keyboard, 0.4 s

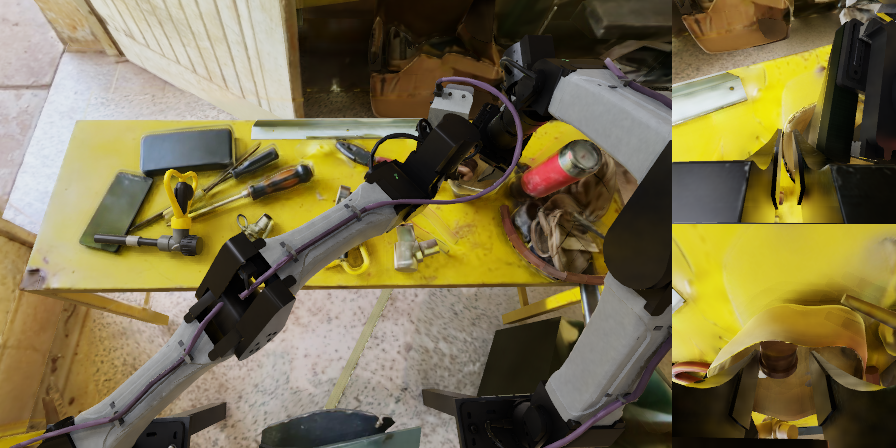R 279 583 363, -1 98 22, 83 13 -54, 50. L 226 559 385, 47 39 79, 88 -25 -40, 11. Camera 613, 2 92 38, 100 -3 0

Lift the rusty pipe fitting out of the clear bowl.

R> x3 L> x11
